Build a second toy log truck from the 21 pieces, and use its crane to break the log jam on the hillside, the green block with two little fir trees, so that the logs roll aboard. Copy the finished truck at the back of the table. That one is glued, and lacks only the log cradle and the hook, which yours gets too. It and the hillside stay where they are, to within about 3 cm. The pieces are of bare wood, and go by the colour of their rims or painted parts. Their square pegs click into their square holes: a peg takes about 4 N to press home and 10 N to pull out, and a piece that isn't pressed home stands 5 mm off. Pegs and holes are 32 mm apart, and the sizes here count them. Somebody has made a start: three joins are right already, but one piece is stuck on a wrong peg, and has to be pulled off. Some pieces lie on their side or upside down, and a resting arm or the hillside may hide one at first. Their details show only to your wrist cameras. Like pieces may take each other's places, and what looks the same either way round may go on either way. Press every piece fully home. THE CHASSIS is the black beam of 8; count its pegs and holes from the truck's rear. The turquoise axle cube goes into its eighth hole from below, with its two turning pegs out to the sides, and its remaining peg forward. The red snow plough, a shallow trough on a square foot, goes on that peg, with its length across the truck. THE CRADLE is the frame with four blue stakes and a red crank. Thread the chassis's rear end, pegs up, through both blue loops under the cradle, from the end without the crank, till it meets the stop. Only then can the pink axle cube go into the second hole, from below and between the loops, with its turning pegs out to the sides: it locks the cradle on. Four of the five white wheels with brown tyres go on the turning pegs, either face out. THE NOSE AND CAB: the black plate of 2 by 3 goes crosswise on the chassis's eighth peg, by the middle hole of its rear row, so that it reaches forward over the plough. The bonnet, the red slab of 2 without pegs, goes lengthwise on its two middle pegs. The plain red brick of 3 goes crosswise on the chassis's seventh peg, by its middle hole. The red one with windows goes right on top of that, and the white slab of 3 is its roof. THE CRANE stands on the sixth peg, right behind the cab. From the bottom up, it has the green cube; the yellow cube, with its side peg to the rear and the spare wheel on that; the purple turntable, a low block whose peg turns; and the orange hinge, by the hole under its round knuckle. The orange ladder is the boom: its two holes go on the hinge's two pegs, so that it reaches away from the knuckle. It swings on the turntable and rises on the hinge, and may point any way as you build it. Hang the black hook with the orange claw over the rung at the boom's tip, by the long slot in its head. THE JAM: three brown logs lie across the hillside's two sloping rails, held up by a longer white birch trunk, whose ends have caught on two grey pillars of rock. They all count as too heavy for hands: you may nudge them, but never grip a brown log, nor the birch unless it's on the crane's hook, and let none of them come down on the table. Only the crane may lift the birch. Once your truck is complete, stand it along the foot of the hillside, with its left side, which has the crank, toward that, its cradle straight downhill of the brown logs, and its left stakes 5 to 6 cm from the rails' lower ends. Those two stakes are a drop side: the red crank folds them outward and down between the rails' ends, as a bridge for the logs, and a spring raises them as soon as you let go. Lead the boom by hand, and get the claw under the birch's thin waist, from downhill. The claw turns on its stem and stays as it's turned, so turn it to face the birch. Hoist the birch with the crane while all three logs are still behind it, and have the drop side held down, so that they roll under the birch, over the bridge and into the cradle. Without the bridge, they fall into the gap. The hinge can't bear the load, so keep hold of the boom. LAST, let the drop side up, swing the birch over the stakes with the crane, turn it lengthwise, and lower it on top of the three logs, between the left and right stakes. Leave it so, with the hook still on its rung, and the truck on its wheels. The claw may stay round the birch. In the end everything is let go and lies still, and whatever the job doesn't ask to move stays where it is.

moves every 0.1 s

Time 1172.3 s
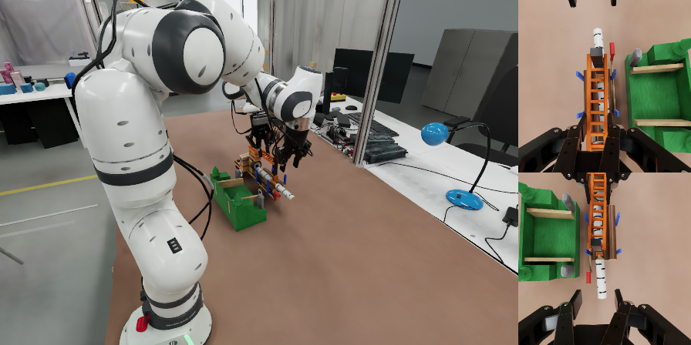C533 R528628448491598515587500550054e464518351 L506636486513595472411499454031e401532562

L501502502503498499490
L501502502503498499490
L500502501503498499490
hold
hold
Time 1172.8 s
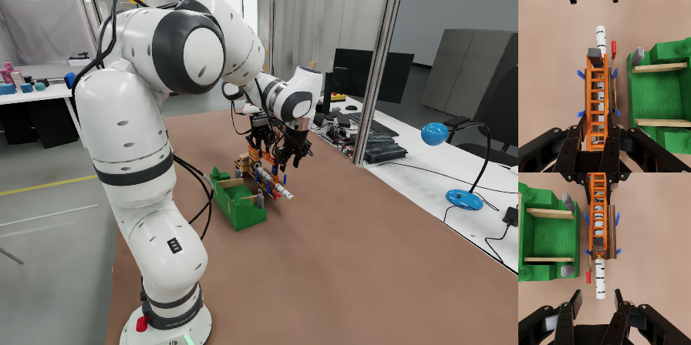C533 R528628448491598515587500550054e464518351 L506636486514596475412501453031e401532561

hold
hold
hold
L500501500501500501490
L501502500502500501490
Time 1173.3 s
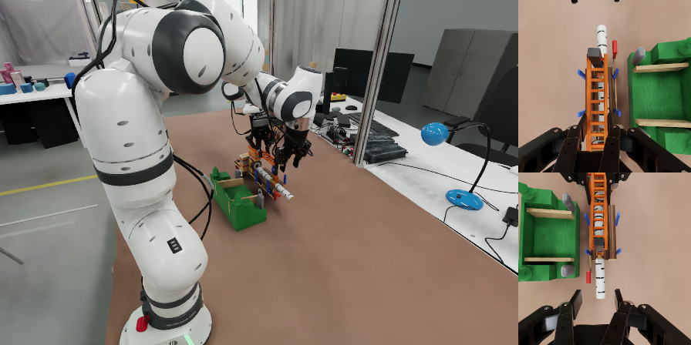C533 R528628448491598515587500550054e464518351 L506636486515596475412501452031e401532560

L501503500503500502490
L500504500504501502490
L500503500503501502490
L500502500
hold
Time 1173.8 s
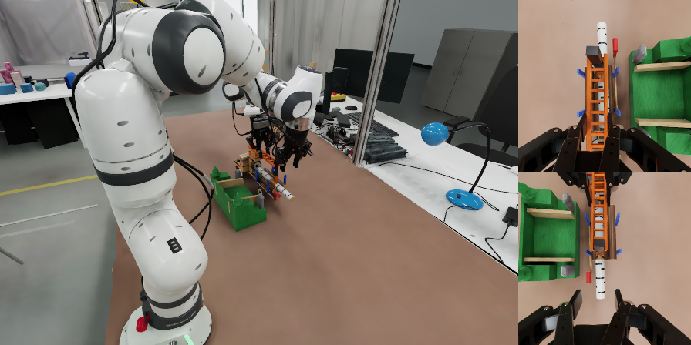C533 R528628448491598515587500550054e464518351 L507637486514597478412502452031e402533559

hold
hold
hold
hold
hold
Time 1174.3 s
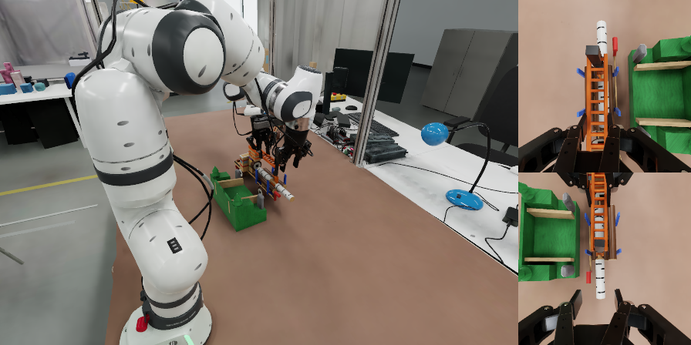C533 R528628448491598515587500550054e464518351 L507637486513597479412501452031e402534559

hold
hold
L500499501500500500529
L500500501500500500529
L500500501500500500529
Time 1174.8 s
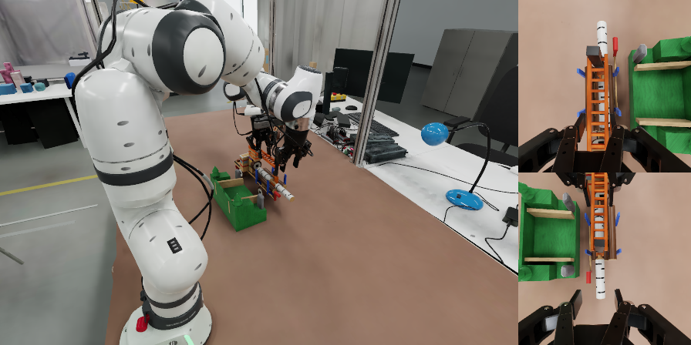C533 R528628448491598515587500550054e464518351 L507637486513597479412501452044e403534559

L499500501500500500520
L498501500500500500511
L498501500
L498501500
L498501501
L498501501
L498501501
L498501501
L498501501
L498501501
L498501501
L498501501
R501494499 L498497502
R501488498 L497493502
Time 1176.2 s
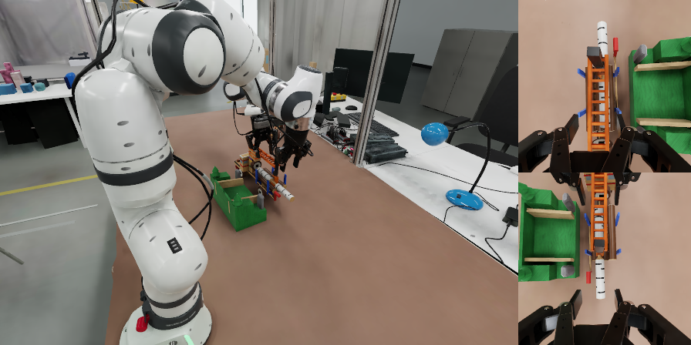C533 R528627448491598515587500550054e463518351 L507637486513597479412501452060e402534559

R502480496 L496487504
R503473494 L495480505
R503471493 L494466508
R502472492 L492456511
R501476492 L492451512
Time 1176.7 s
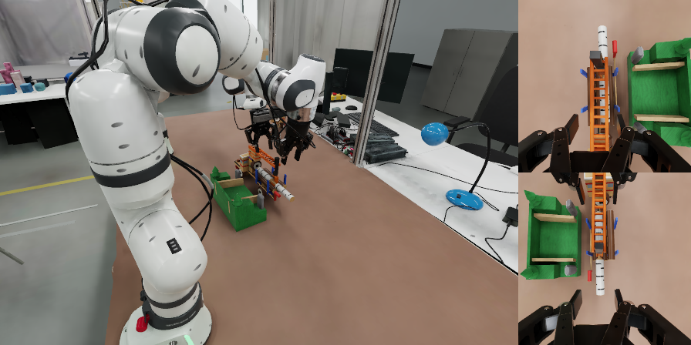C533 R528620448491598515587501550054e462517350 L506631487513597479412502452060e400532560

R501482492 L492457511
R501487493 L493464510
R502490493 L493471508
R502491493 L494476506
R502492493 L495480505
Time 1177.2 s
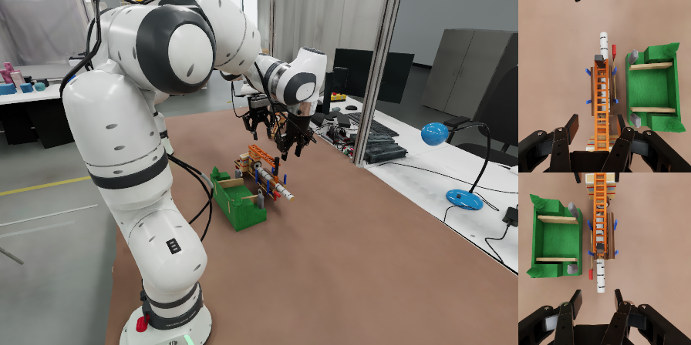C533 R528616448491598515587501550054e461517348 L504618490514597480412502452060e395528564

R502492494 L496482504
R502493494 L496484503
R501493494 L497485503
R501494494 L497485503
R501494493 L497485503
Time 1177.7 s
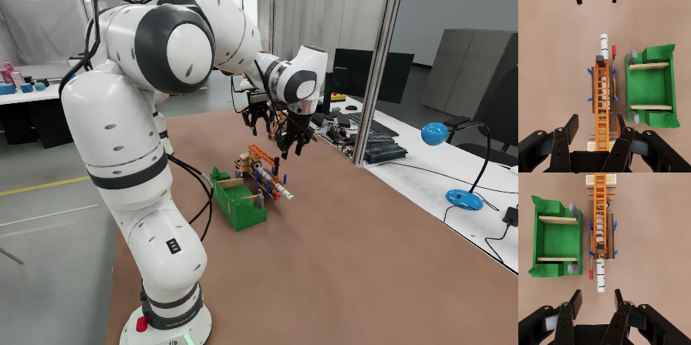C533 R529615447491598515587501550054e460517348 L504614491514597480412503452060e393527564

R502494493 L497487502
R502495494 L497490501
R502495494 L497492501
R501496494 L497494500
R501496494 L498495500
R501496494 L498495500
R501496494 L498495500
R501496494 L498495500
